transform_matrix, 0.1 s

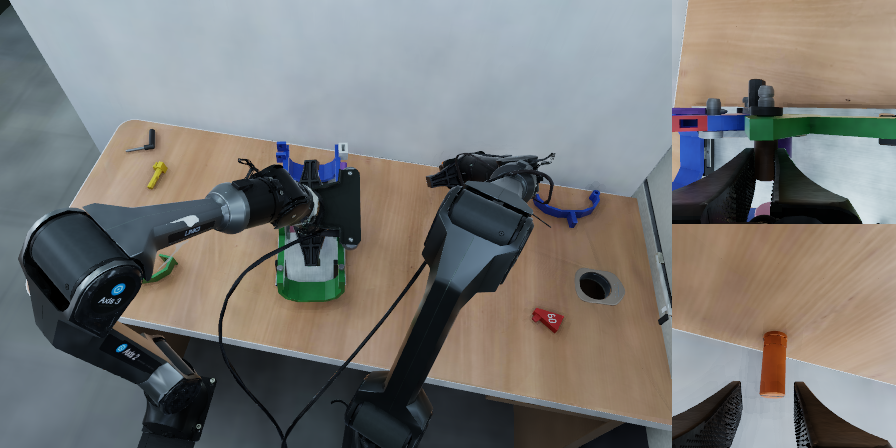R 506 -216 57, 62 35 -70, -50 87 -1, 34. L 308 -5 103, 49 -15 -86, -87 -20 -46, 14. Camera -178 -117 807, 56 11 -82, 20 -98 1
right matrix: -0.606 -0.500 0.618 0.506 -0.356 0.866 0.351 -0.216 -0.711 -0.008 -0.703 0.057; gripper: 0.034
left matrix: 0.102 -0.868 0.487 0.308 -0.970 -0.196 -0.146 -0.005 0.222 -0.457 -0.861 0.103; gripper: 0.014

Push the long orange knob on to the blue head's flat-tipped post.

right matrix: -0.584 -0.563 0.585 0.510 -0.402 0.827 0.394 -0.213 -0.705 -0.005 -0.709 0.049; gripper: 0.035
left matrix: 0.101 -0.868 0.486 0.308 -0.970 -0.196 -0.148 -0.005 0.223 -0.456 -0.861 0.103; gripper: 0.000
